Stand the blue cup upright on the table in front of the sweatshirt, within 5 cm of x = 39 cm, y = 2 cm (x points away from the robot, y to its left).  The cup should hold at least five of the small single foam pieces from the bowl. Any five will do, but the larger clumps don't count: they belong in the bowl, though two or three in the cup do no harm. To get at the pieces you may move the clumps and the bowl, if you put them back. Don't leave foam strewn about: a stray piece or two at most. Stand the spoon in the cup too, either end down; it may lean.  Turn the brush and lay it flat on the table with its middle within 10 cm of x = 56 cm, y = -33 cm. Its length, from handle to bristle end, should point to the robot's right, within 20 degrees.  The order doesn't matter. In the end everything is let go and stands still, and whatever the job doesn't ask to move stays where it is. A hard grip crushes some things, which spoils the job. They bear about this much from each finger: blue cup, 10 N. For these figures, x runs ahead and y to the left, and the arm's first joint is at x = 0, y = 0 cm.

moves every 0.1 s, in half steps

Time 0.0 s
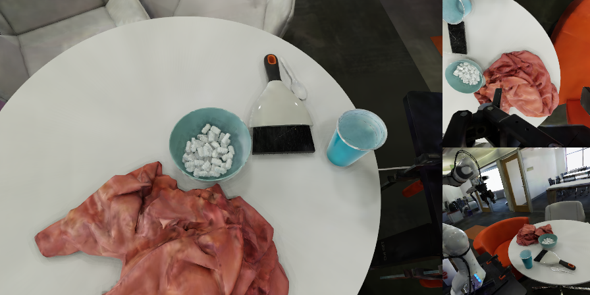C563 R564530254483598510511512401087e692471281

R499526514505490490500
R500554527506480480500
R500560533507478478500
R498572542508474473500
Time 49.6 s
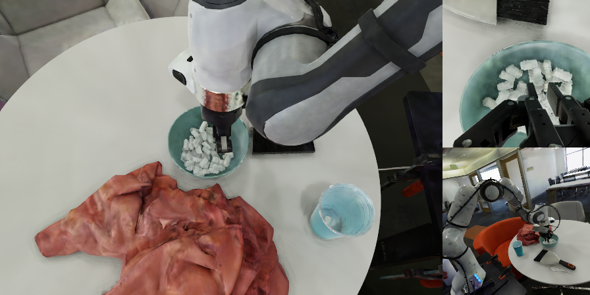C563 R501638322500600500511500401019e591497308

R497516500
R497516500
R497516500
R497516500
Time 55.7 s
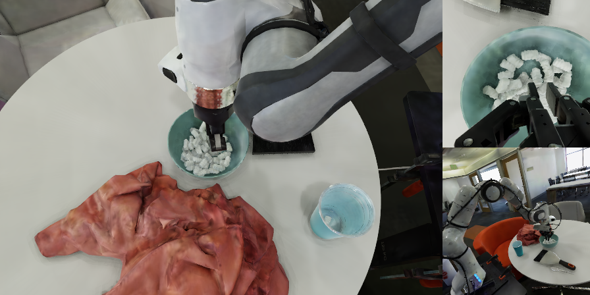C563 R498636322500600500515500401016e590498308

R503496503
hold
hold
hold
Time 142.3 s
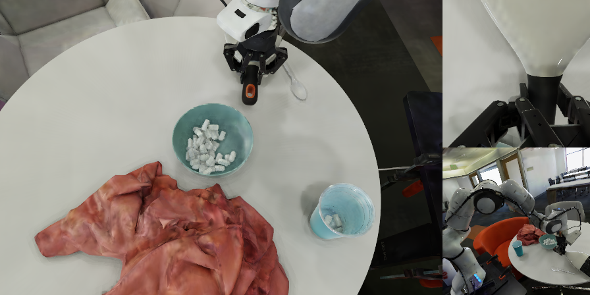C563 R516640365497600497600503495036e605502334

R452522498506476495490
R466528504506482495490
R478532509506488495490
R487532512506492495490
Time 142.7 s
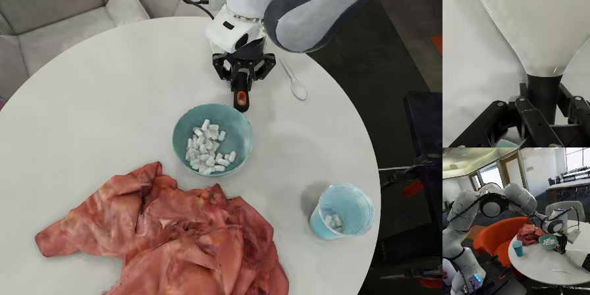C563 R511643363497600497600503504036e602507335

R489526515506494495490
R489522515506494495490
R489518515506494495490
R490518512507494493490
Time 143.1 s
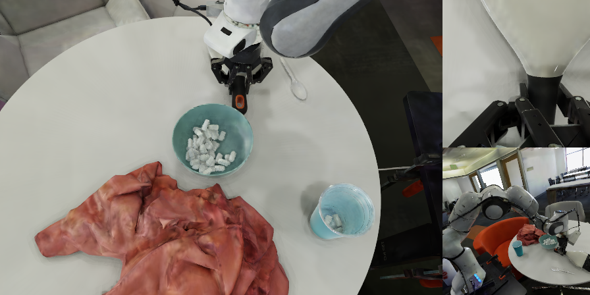C563 R510646363497600496600503505036e601509336

R491520511507494493490
R495516510507494493490
R497512511507496493490
R499508514507496493490
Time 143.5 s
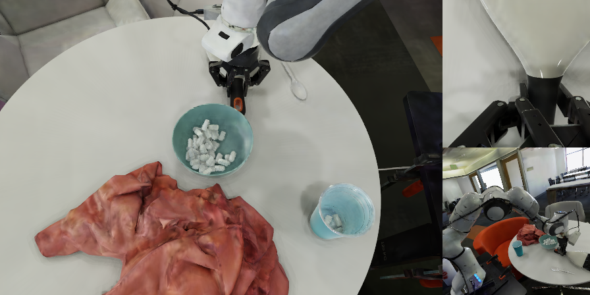C563 R509648363498600496600503507036e600511336

R499506514507498493490
R501504513507498493490
R501504513507498493490
R501502513506498495490
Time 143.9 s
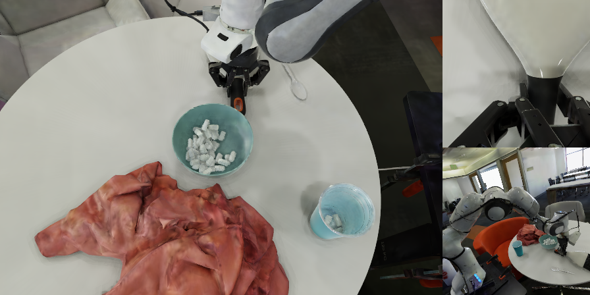C563 R509648363499600498600501508036e599512335

R498500510
R501500507
R501500504
hold
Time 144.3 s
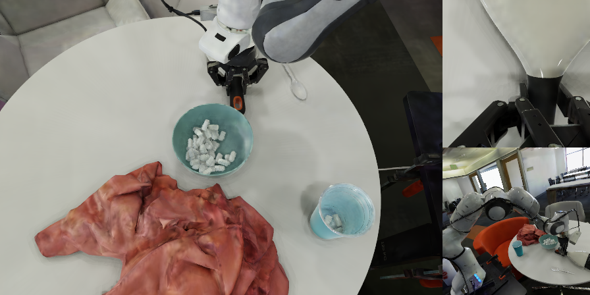C563 R509648364500600499600500509036e598512335

hold
hold
hold
R501500499500502500526
R501500499500502500526
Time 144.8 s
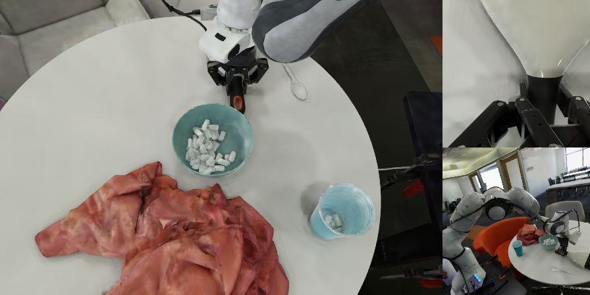C563 R509648365501600500600499508039e598512335

R501500499500500500526
R501500499500500500519
R500500497499500501510
R500500497
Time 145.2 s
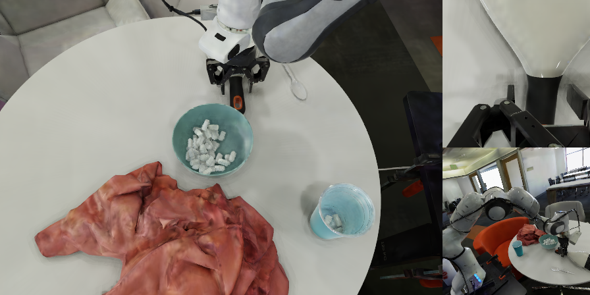C563 R509648365501600500600499508062e598512335

R500500497
R502500496
R502500496
R502500496
R502500496
R502500496
R500500497
R501488499
R500476500
R508434506
R516396515497496500500
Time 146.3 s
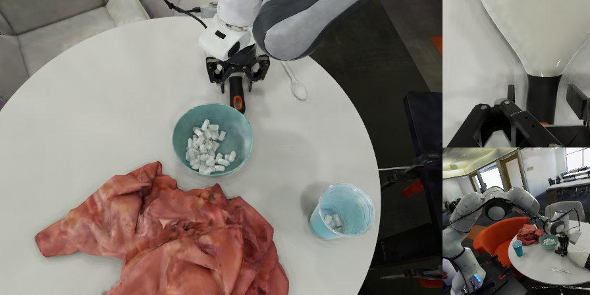C563 R509646365499600499600501507062e600511335

R543398531493490498500
R566416545489484497500
R581444553487482495500
R588468554485480495482
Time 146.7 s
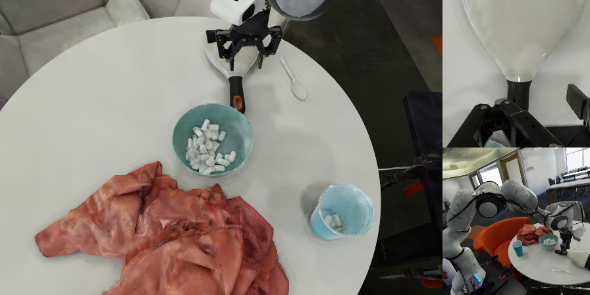C563 R516635373500600496599500512060e607504337

R587476553482478495482
R582476550482478495485
R576474550483478497494
R569470548483478497500
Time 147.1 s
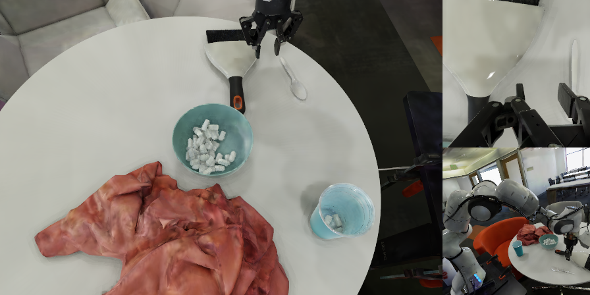C563 R528634383503599489598499520043e614503342

R556470543485480498500
R545472537486482499500
R533484527487484498500
R526496517490486498500
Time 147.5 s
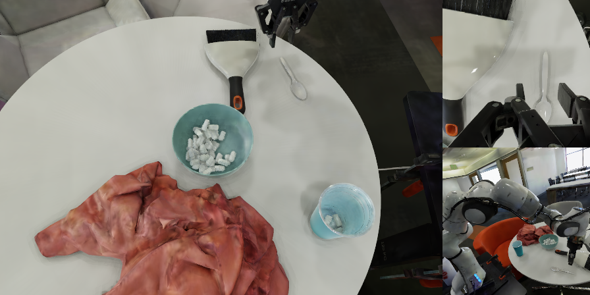C563 R537632389505599485597499526043e618503345

R517504509490488498500
R511510506492490500500
R508512506492492500500
R508512509493492501500
